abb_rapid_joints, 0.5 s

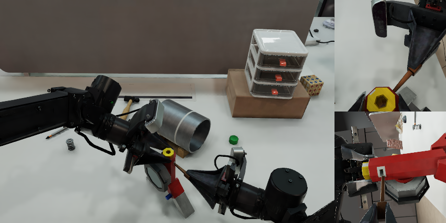R joints 23 102 25 77 -41 88, 317 -51 133, 44 90 -1, 0 -1 -100, 9. L joints -22 112 88 -37 56 58, 363 5 153, -7 -87 -49, -100 8 -1, 32. Camera -43 1 606, 77 0 -63, 0 -100 0
T_ROB_R: MoveAbsJ [23.0,102.1,25.2,77.5,-41.1,88.2], vmax, fine, tool0;
T_ROB_R: g_MoveTo 9.4;
T_ROB_L: MoveAbsJ [-21.6,112.2,88.4,-36.7,55.7,58.5], vmax, fine, tool0;
T_ROB_L: g_MoveTo 31.9;

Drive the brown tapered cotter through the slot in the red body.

T_ROB_R: MoveAbsJ [23.2,102.7,26.1,77.2,-40.9,88.1], vmax, fine, tool0;
T_ROB_R: g_MoveTo 0.0;
T_ROB_L: MoveAbsJ [-21.9,112.4,88.9,-38.0,55.4,59.1], vmax, fine, tool0;
T_ROB_L: g_MoveTo 0.0;
